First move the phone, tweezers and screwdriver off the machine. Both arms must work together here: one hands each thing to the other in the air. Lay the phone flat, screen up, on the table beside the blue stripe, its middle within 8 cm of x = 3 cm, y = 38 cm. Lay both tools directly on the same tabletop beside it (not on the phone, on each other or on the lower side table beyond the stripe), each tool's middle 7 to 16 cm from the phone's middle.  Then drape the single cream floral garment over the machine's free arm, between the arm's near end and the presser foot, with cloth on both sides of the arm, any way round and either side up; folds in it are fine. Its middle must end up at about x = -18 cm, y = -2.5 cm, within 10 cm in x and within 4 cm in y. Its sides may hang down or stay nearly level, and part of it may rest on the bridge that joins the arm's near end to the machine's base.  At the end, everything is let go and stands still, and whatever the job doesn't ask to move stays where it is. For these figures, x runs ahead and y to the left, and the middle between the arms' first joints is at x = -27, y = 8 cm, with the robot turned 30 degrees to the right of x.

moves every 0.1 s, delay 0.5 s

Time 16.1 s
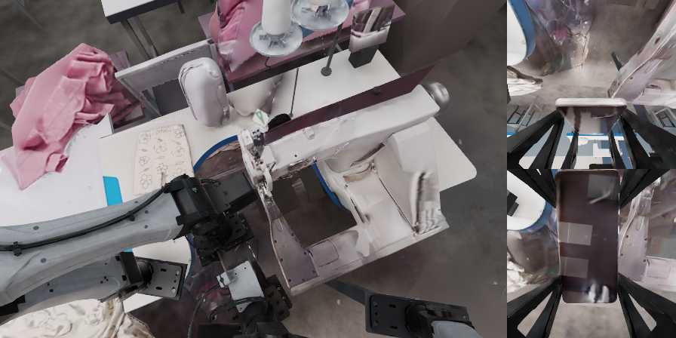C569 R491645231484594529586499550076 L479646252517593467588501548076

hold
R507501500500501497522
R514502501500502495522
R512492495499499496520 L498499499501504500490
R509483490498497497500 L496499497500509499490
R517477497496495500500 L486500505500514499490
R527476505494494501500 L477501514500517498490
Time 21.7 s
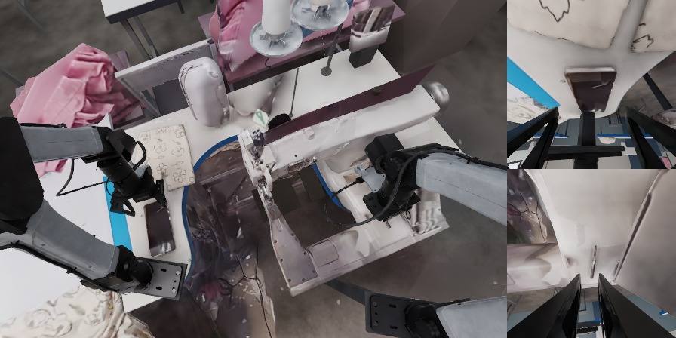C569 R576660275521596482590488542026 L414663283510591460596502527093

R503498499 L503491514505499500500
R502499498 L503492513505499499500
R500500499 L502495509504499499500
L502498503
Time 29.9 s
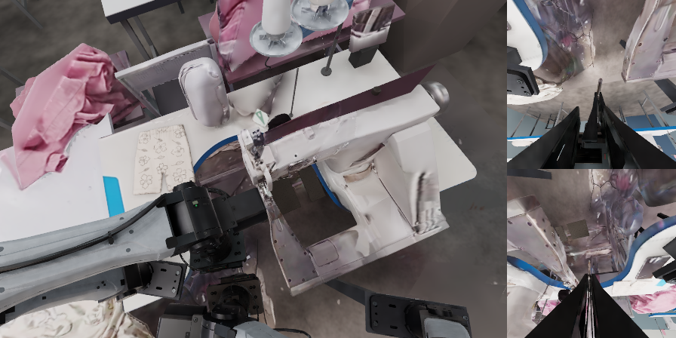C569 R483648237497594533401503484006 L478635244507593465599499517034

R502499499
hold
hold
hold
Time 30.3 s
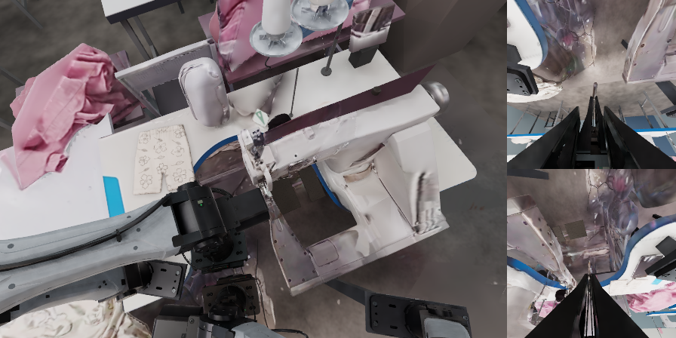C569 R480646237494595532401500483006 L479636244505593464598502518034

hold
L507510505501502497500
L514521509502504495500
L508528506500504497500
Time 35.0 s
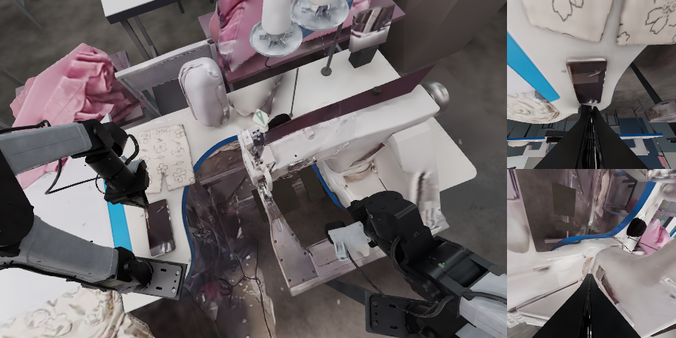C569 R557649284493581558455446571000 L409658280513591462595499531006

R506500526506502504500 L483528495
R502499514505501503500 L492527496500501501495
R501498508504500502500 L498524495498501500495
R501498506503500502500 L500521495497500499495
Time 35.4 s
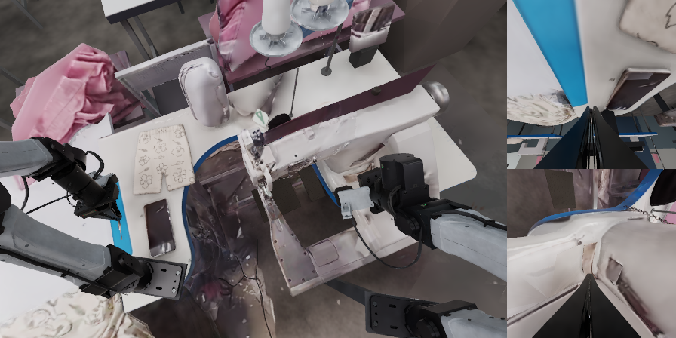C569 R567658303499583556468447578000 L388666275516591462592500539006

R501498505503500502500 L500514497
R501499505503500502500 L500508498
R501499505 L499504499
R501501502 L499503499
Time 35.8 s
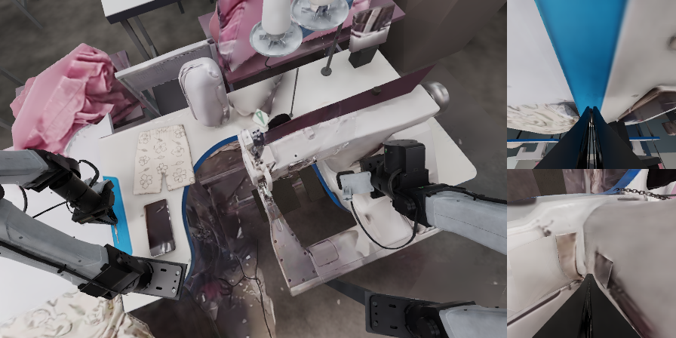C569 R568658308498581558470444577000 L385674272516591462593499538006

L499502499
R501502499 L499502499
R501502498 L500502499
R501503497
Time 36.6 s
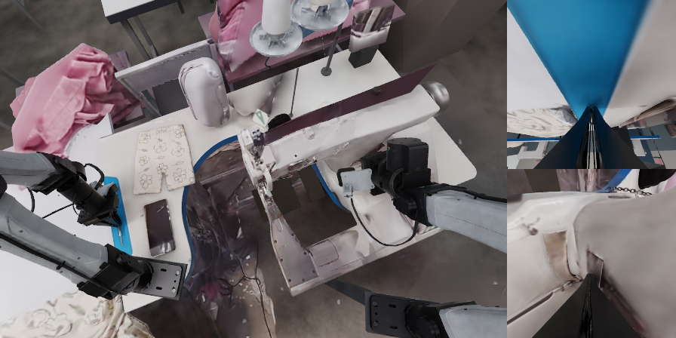C569 R569657310496579561471441575000 L385677271517590460593499537006

hold
hold
hold
R496505504501501500500 L503498496498500499514
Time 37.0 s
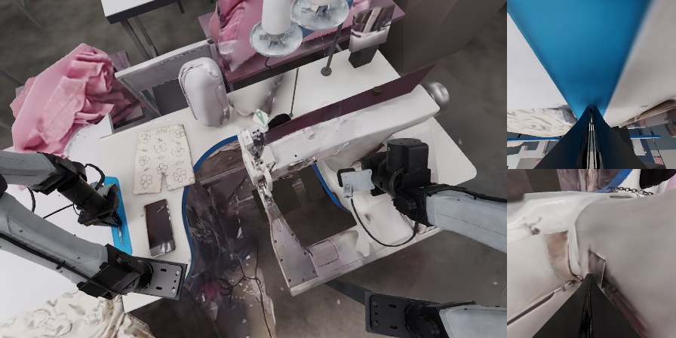C569 R569658310496579561471441576000 L385677271517590460593499537006

R492510509503501500500 L507495491496500497514
R492515508 L510482491495499495512
R493515506502501500500 L513470491494497494500
R496508506503501500500 L510458502497498497500
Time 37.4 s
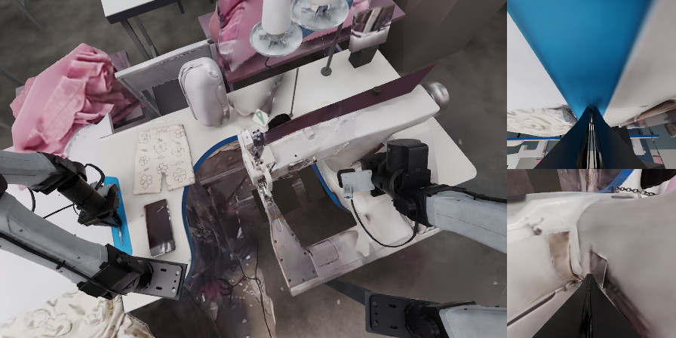C569 R569658310496580560471441576000 L385677271517590460593499538006

R498505506503502500500 L504448516502499501500
R499505504502502500500 L500451524506501503500
R499506502 L501459524507502503500
R500507497499502500500 L505474512504501500500
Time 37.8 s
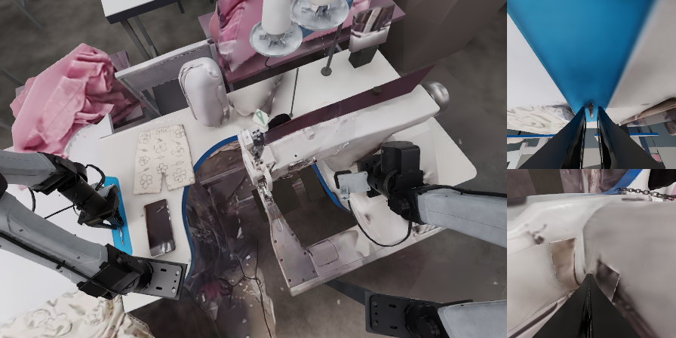C569 R567664310496581559471443576000 L386675269520587456592499538019

R501509492496502499500 L508483504
R502509484493503499500 L507487501
R503510476490504498500 L505488503
R504510468487504498500 L505488503
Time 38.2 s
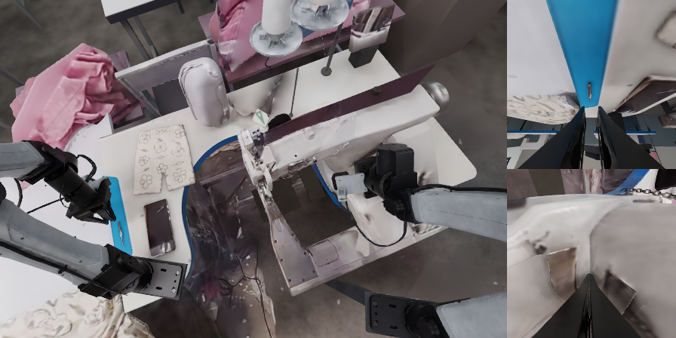C569 R567666310497581559471443576000 L384664275515590459593502538019

R504510460484504497500 L504489504
R503509457483504497500 L503490504
R502509456482505496500 L502493503
R500508458483505496500 L501497502
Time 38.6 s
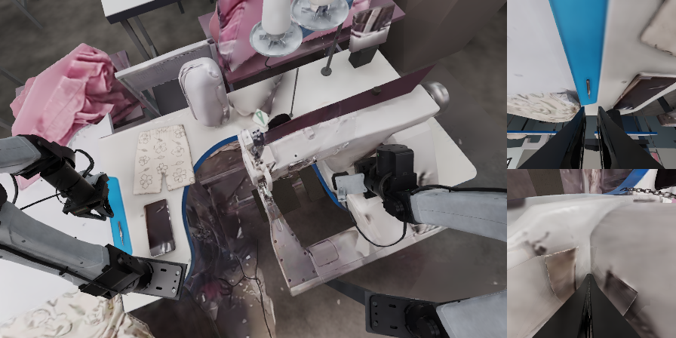C569 R567666310497580560472442576000 L385663275515589458593502538019

R499508459483505496500
R499508456482503495500
R499509454480501494500
R506498459482498491500
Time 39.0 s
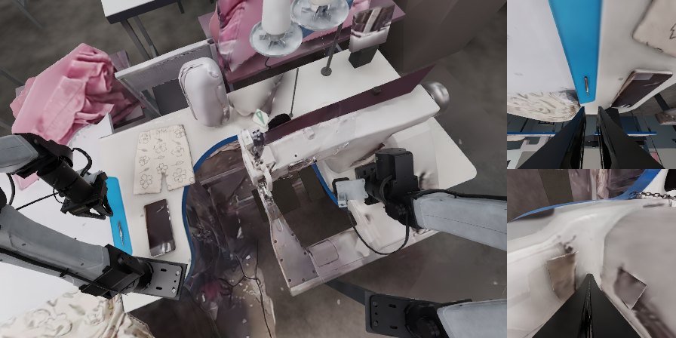C569 R567666303499586552473450582000 L386660276516590460593500538019

R513487465483496487500
R515481470482491481500
R512476479484484477500
R504478487485480476500
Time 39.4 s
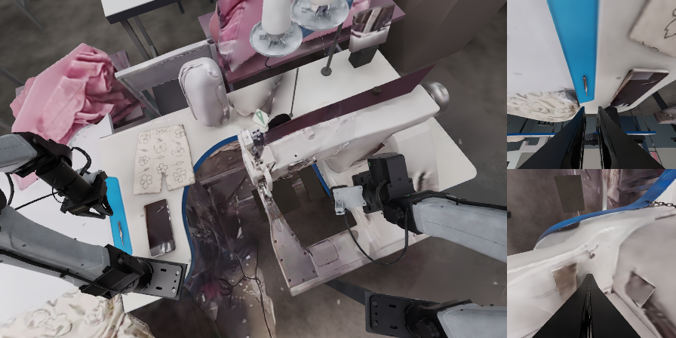C569 R565666295501590543473459587000 L386660276517590460593500538019

R501483486485479476500
R498488488487482480500
R498494490489486483500
R503497491492491488500
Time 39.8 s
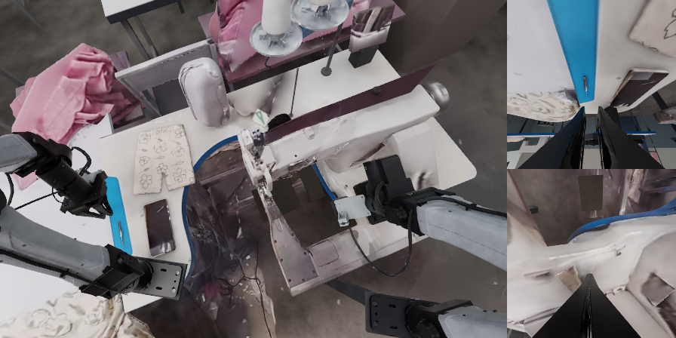C569 R567663287510595528462477590000 L386660276516590460593500538019

R505496494495495491500
R506496496497497494500
R505496497498498495500
R503496498499498496500
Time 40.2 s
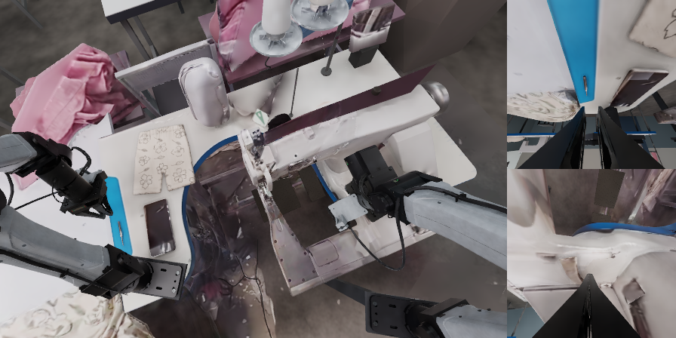C569 R563659286521595523444493582000 L386660276516590460593500538019

R503496498499499496500
R502496499499499496500
R501497500
R501498500
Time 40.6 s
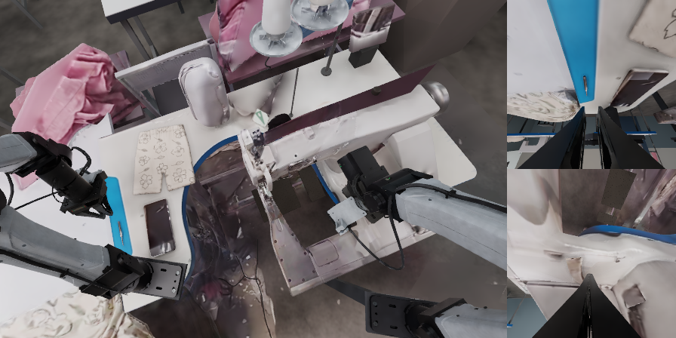C569 R564659285523595521441497581000 L386660276516590460593500538019

hold
hold
hold
hold
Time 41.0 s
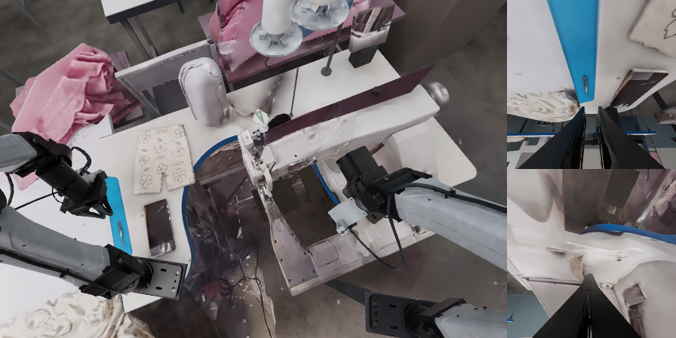C569 R564658285526594520440500580000 L386660276516590460593500538019

hold
R506506502503496502540
R512511504506492503540
R514519499504493502540
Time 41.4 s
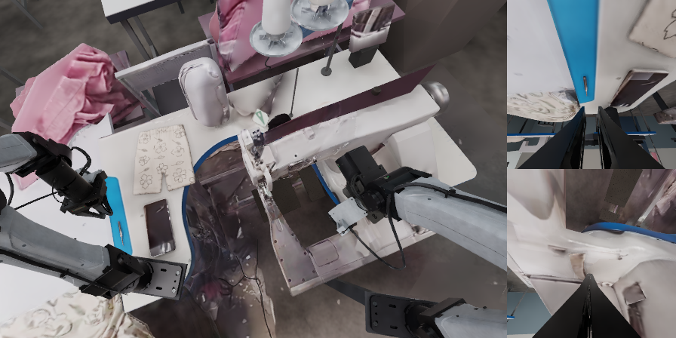C569 R565658285527594520440501580000 L386660276516590460593500538019

R511520498502496502522
R502515502502497502515
R501514500500499502500
R502511498
R502507498
R501505498
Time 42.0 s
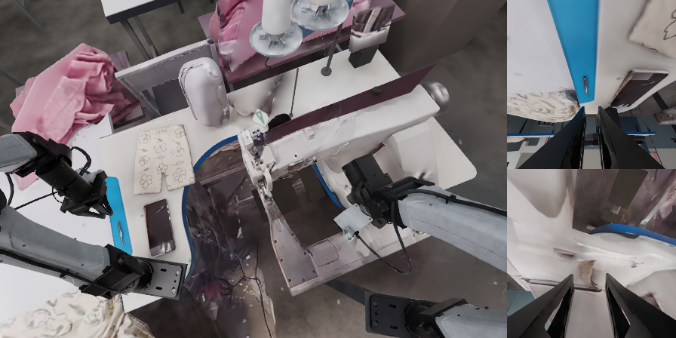C569 R569663282527594521435502576056 L386660276516590460593500538019

R501504498
R501504497
R502503497
R501502498
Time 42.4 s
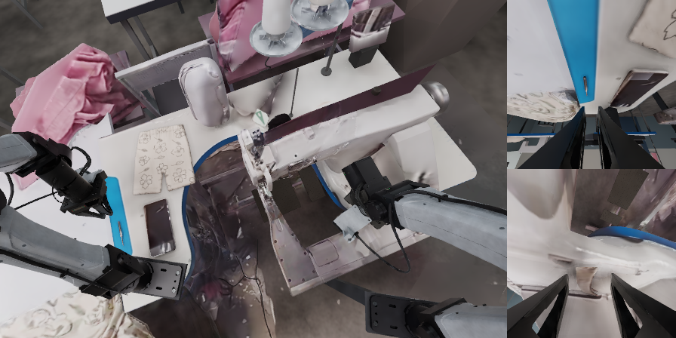C569 R569666283527594522434502575060 L386660276516590460593500538019

R500502497
R500502496
R500502496
R500502496
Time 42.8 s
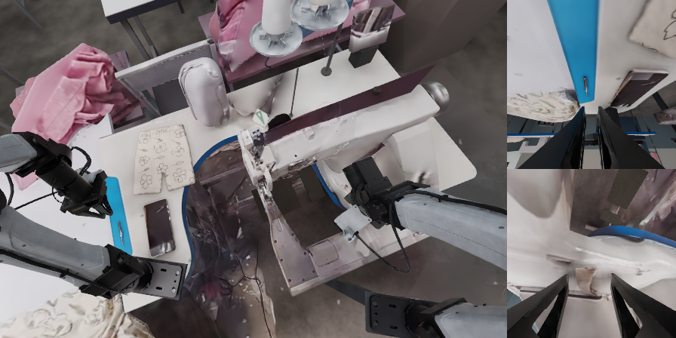C569 R569666283526594522434501575060 L386660276516590460593500538019

R500502496
R500502496
R500502496499500500460
R501502496499500500460
R500502496499500500460
R500502495498500500470
R500502495498500500470
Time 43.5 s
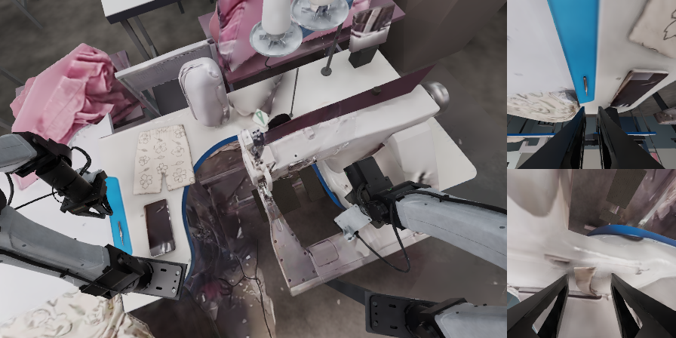C569 R569666284526594523434500575060 L386660276516590460593500538019

R500502495498500500470
R500502495
R500502495
R500502495
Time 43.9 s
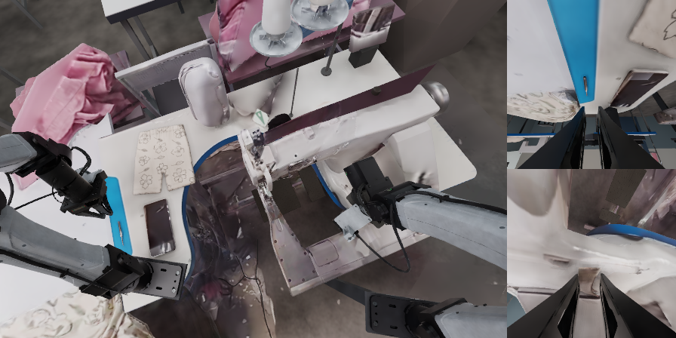C569 R569666284526594523434500575031 L386660276516590460593500538019

R500502495
R501502496
R500502495
R500502495
R500502496
R500502495
R500502495
R500502495
R501502496
R500502496
R504492483494501498490 L516495500498495499540
R507482471489502496490 L531490501497491498540
R495467473493499498490 L552482501497491498525
R482454485501496501490 L567474499497491498505
R458457486505486502490 L577468498497493499500
R444465480506479502490 L580467499497494500500
R435476470503473501490 L580469498496494500500
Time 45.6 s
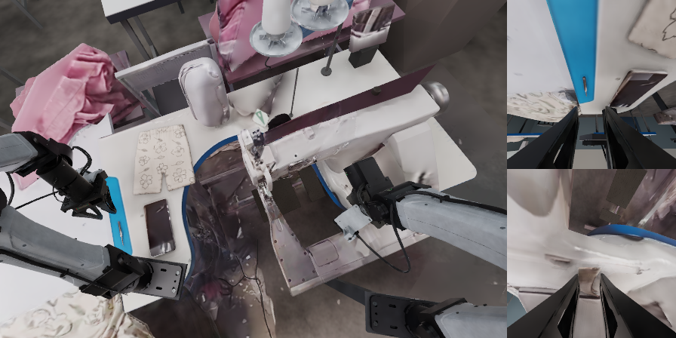C569 R570666281527594519435504576031 L388659278516590460592501539058

R434479467503472500490 L579471496495494500500
R433479468503471501490 L577472495496493500500
R429477470504471502490 L576471499499493501500
R428477470504471503490 L574472488501493501500
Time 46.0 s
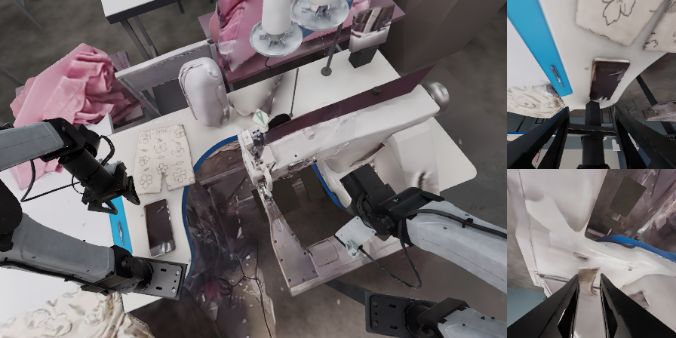C569 R560656273523595522424504565031 L410652282515591461593501537062

R428480468503471502490 L571474475501493501500
R431482467503474501490 L563479455499493501500
R431482466503476501490 L557482445499493502500
R430483469503482501490 L552487438498494501500
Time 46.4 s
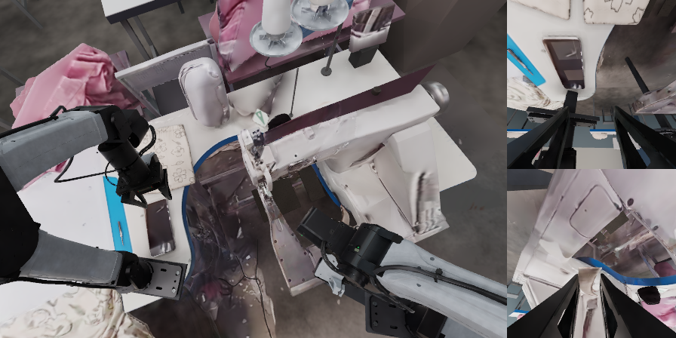C569 R538652259514595528405505532031 L435644283512591460595502532062

R429485472502487500490 L551490437499496501500
R427487478502492501490 L548493443500499499500
R428489482503496503490 L546496447501501497500
R442490487503499504490 L530503460500500499500
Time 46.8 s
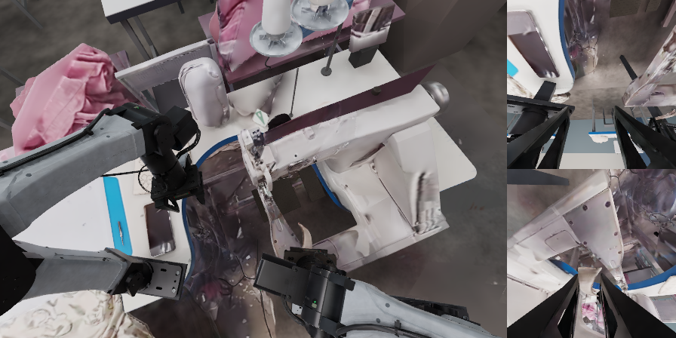C569 R516649247504595531400504501031 L458637273509593464596501527062

R454490491503500504490 L518507470499500500500
R474490495502501503490 L507506485499497500500
R486490498502501502490 L502506493499496501500
R493490500502501502490 L499505497499497501500
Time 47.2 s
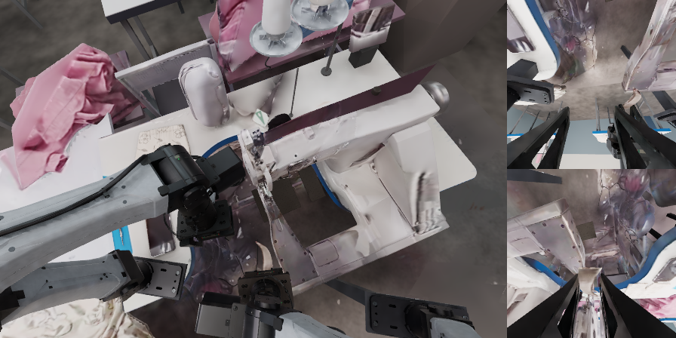C569 R492648238500595531401504486031 L474635253505593464598501518062

R494490500502501502490 L499504498499497501500
R492490500502501503490 L498504498
R491490500502501503490 L498504497
R491491500502500503490 L498503497
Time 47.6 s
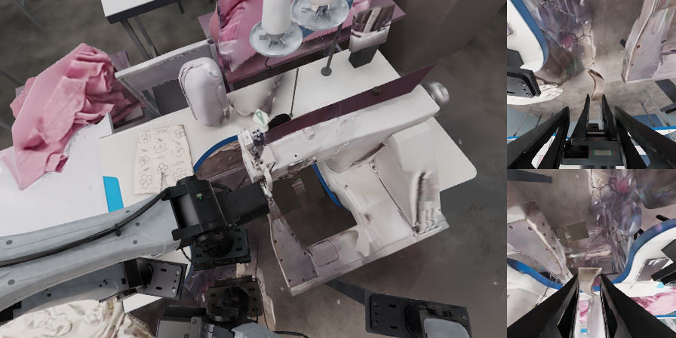C569 R482648236498595531401502486031 L479635246506593464599500516062

R494494500502500502490 L499502498
R499498501
R500499502
R500499502
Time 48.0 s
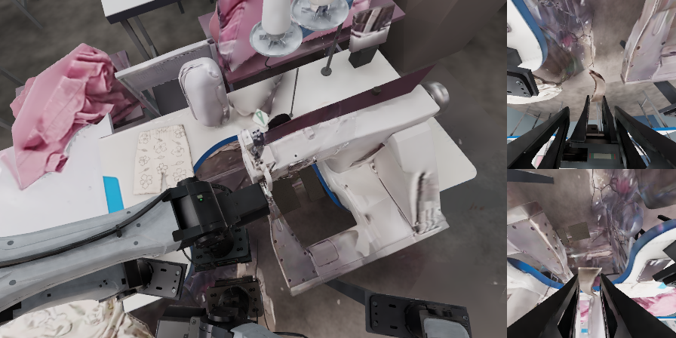C569 R482647236498595531401502486031 L479636246506593464598501518062

hold
hold
hold
hold
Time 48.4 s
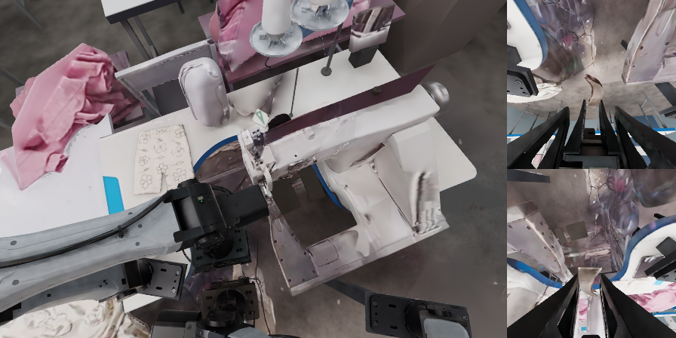C569 R481646235496595532401501486031 L479637245506593464598501519062

L506508502501502498500
L513516504502504495500
L513523503502504496500
L510526502501504498500
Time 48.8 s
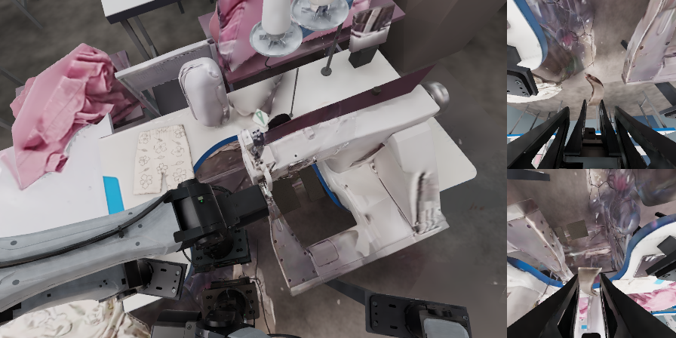C569 R481646236497594533401501486031 L479637245506593464598501519062

L504524500500503500500
L499522499500502502500
L499514499
L500508500
L502503502
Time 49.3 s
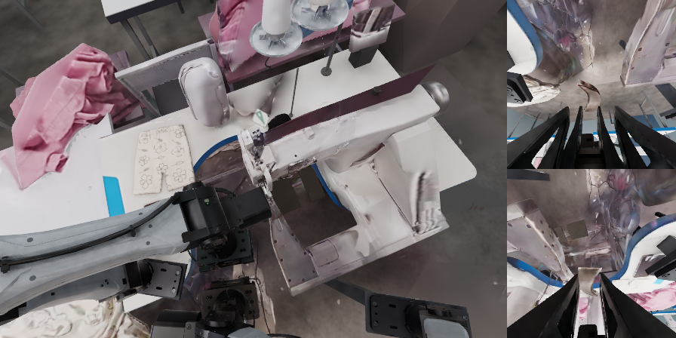C569 R481646236496594533401501486031 L481642245507593464599500517062

L501503502
L500503501
L500503501
L500502501
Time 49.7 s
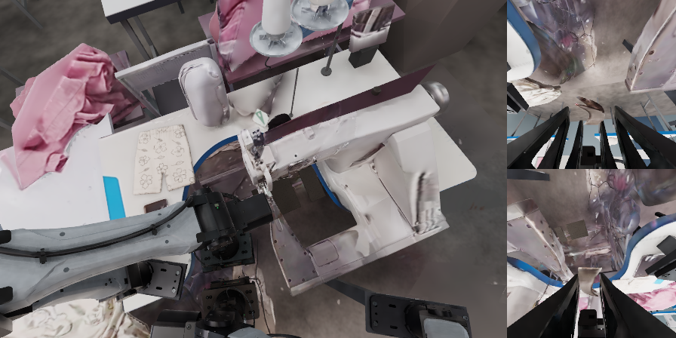C569 R481646236496594533401501486031 L480647245505593463599501516062

hold
L500501501500501500460
L500500501500501500460
L500500501500501500460
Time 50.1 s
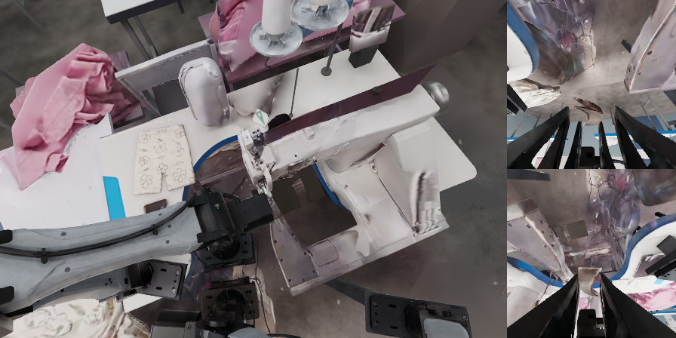C569 R481646236496594533401501486031 L480647245505593463599501516062

L500500501501500500469
L500500501501500500469
L500499501500500500469
hold
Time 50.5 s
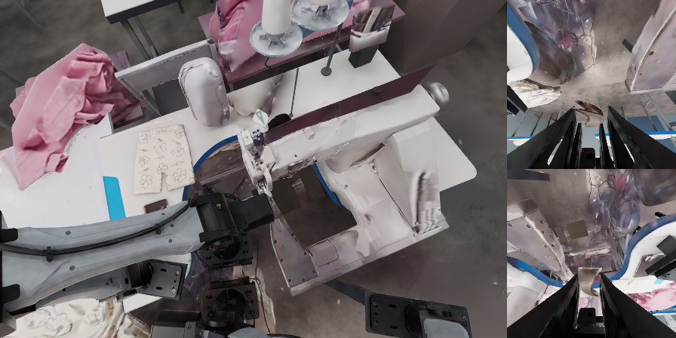C569 R481646236496594533401501486031 L480648245504593463599501515031

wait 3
R506501500500501498531
R513501500500501495531
R514491493498507497527 L499499500500503499490
R513481487496513499500 L497499499500505499490
R524471483493525504500 L488500507501507499490
R535465482490534508500 L480501515501507500490
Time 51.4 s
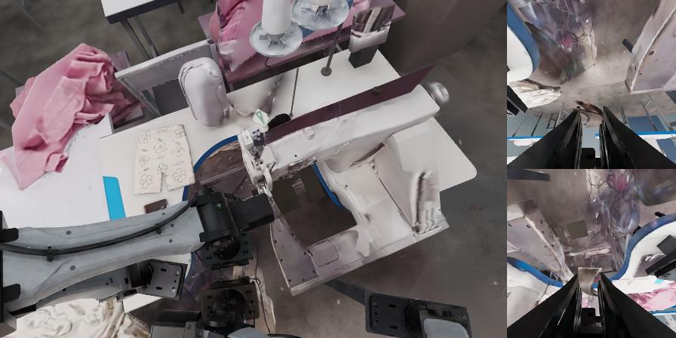C569 R481646236496594533401501486033 L480648245504593463599501515031

R560469486487544507500 L466503531501504500490
R578474490485549505500 L454504541
R587483494485552503500 L445505548500500501490
R588488499485554502500 L443504551500499501490
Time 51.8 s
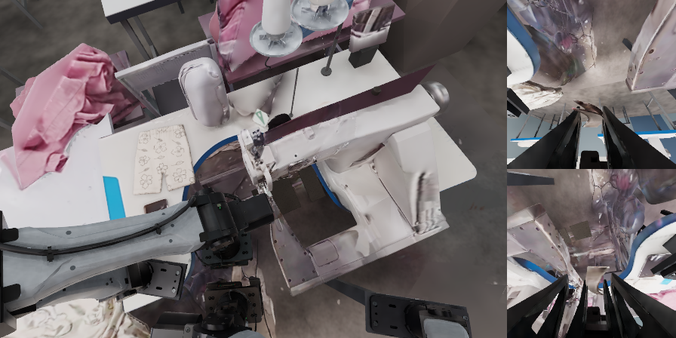C569 R483643234501595532400502495060 L480648245504593463600500510031

R583489503487553504500 L443504552500499500490
R580489506489551506500 L443506551499499501490
R576488511491549508500 L443508552500501500490
R572489515493548510500 L443508553502502499490
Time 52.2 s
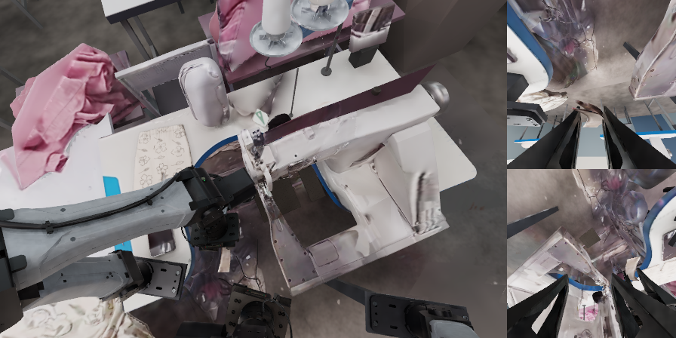C569 R502634231504598521407496536060 L469649259505593464599500513031

R566490518494546512500 L435512540503503500490
R562491520495544514500 L428515526503503501490
R557492521496543515500 L423518507501503501490
R553492522497542515500 L422520496501503501490
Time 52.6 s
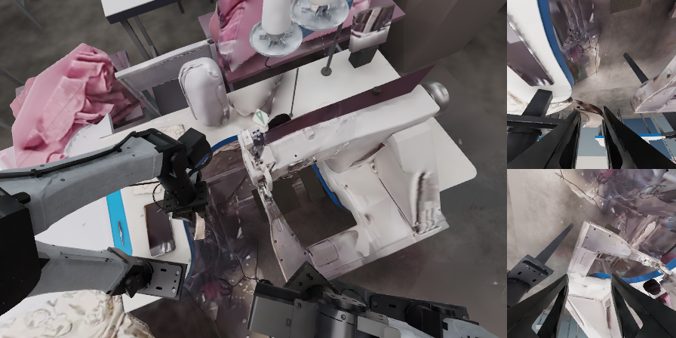C569 R528630236505599509438496578060 L451651277508593464597500523031

R548493522498540516500 L423522487499502501490
R545493524499538516500 L425523484499500501490
R546493526501540516500 L432525490501498502490
R548491529502542516500 L438526495503497503490
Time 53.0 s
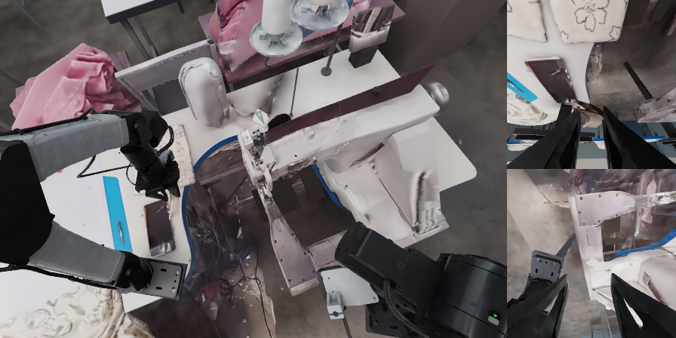C569 R549625246494599509489491599060 L429655288510593466596499528031

R548489530503541515500 L458528494503498503490
R547487531505539513500 L473529492502499502490
R535489525505528510500 L487528493
R525490520506520507500 L496527491
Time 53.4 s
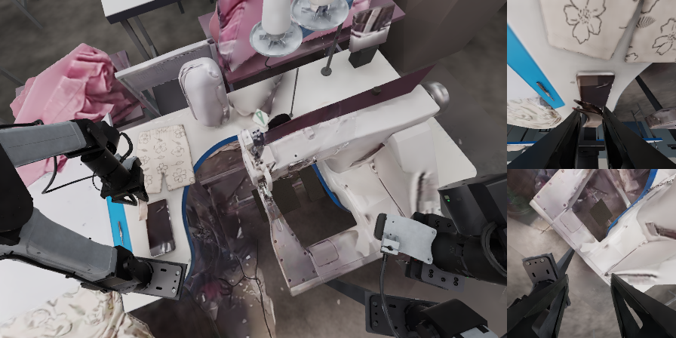C569 R569622256487598514543493590060 L404662284513593465594500534031

R511492514506510505500 L500523491499500500490
R502494510505505504500 L502520491498499499490
R499495507505502504500 L501514494
R498495506505502503500 L501508495
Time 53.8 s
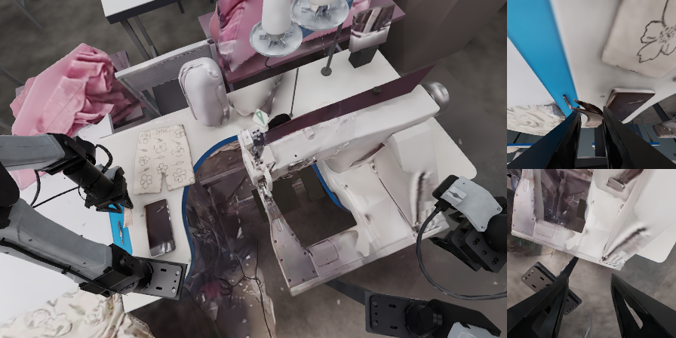C569 R587620263486597519580500560060 L393670281513593466593500537031

R498496506505502503500 L500504496
R498496506504501502500 L501502496
R498496505504501502500 L501502495
R499497503503501501500 L501502495
